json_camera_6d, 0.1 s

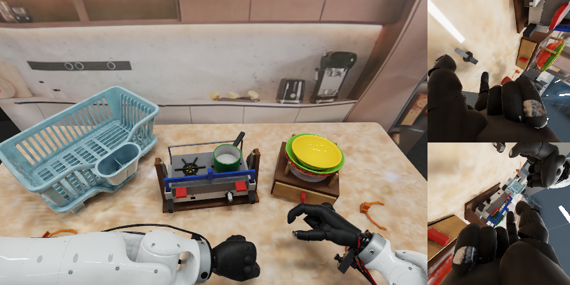R 187 204 560, -98 14 -11, 17 66 -73, 20, tips -2 -137 182, -5 -162 183, -10 -140 106, 3 -137 95, 18 -130 87. L 57 296 584, 5 57 82, 98 -19 8, 59, tips -23 118 187, -17 191 185, -15 141 92, 4 140 85, 17 139 82. Camera 692, -1 -70 -71
{"right": {"position": [0.187, 0.204, 0.560], "rotation": [0.024, 0.735, 0.678, 0.174, 0.665, -0.726], "gripper": 0.020, "thumb": [-0.002, -0.137, 0.182], "index": [-0.005, -0.162, 0.183], "middle": [-0.010, -0.140, 0.106], "ring": [0.003, -0.137, 0.095], "little": [0.018, -0.130, 0.087]}, "left": {"position": [0.057, 0.296, 0.584], "rotation": [-0.201, -0.800, 0.566, 0.978, -0.191, 0.077], "gripper": 0.059, "thumb": [-0.023, 0.118, 0.187], "index": [-0.017, 0.191, 0.185], "middle": [-0.015, 0.141, 0.092], "ring": [0.004, 0.140, 0.085], "little": [0.017, 0.139, 0.082]}}

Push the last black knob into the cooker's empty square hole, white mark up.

{"right": {"position": [0.187, 0.204, 0.560], "rotation": [0.026, 0.735, 0.678, 0.174, 0.664, -0.727], "gripper": 0.025, "thumb": [-0.001, -0.138, 0.182], "index": [-0.005, -0.161, 0.182], "middle": [-0.010, -0.140, 0.106], "ring": [0.003, -0.137, 0.095], "little": [0.018, -0.130, 0.087]}, "left": {"position": [0.060, 0.310, 0.603], "rotation": [-0.200, -0.798, 0.568, 0.979, -0.187, 0.082], "gripper": 0.058, "thumb": [-0.023, 0.118, 0.187], "index": [-0.017, 0.191, 0.185], "middle": [-0.015, 0.141, 0.092], "ring": [0.004, 0.140, 0.085], "little": [0.017, 0.139, 0.081]}}
